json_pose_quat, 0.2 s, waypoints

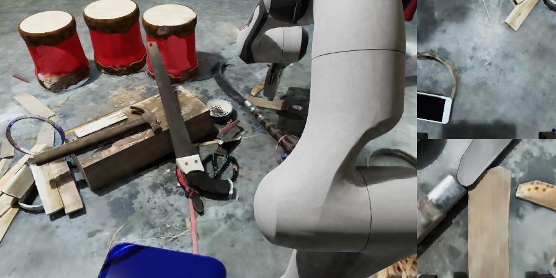R 541 -670 66, 0 0 -100, 63 -78 0, 66. L 321 303 299, -5 1 -100, -2 -100 -1, 78. Camera -124 -8 729, 61 -38 -69, -54 -84 -2
{"right": {"position": [0.541, -0.670, 0.066], "rotation": [0.002, -0.943, -0.333, -0.001], "gripper": 0.066}, "left": {"position": [0.321, 0.303, 0.299], "rotation": [0.003, -1.000, 0.010, 0.026], "gripper": 0.078}}

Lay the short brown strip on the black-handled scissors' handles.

{"right": {"position": [0.542, -0.669, 0.065], "rotation": [0.002, -0.943, -0.334, -0.001], "gripper": 0.067}}
